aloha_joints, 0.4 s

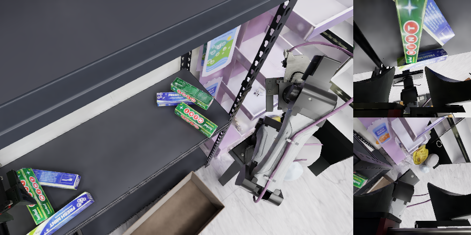R joints -65 22 61 -88 -8 -27, 34 -456 209, 40 -53 -74, -62 -75 20, 87. L joints 3 92 73 -70 11 5, 255 383 114, 4 -19 -98, -5 -98 19, 76. Camera -60 40 795, 38 -27 -88, -58 -81 0
[0.046, 1.601, 1.283, -1.213, 0.195, 0.091, 0.87, -1.142, 0.390, 1.073, -1.536, -0.145, -0.476, 1.00]

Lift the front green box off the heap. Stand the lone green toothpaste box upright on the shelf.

[0.051, 1.604, 1.289, -1.207, 0.204, 0.097, 0.87, -0.729, 0.230, 1.022, -1.606, -0.062, -0.219, 1.00]
